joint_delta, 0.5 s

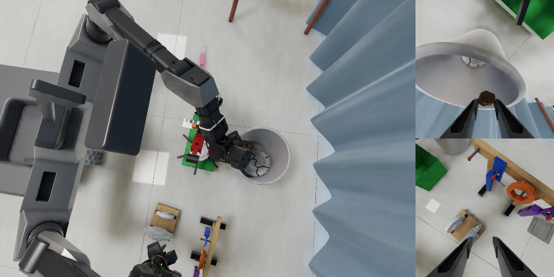R joints -15 120 -30 -40 14 -44, 252 -395 220, 12 8 -99, 54 -84 0, 32. L joints -40 149 -127 -1 53 143, 504 35 268, 64 25 -72, -44 89 -9, 25. Camera 365 -89 1080, -2 16 -99, 99 15 0

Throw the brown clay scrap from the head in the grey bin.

R539507469593441712499 L500498492498506508475
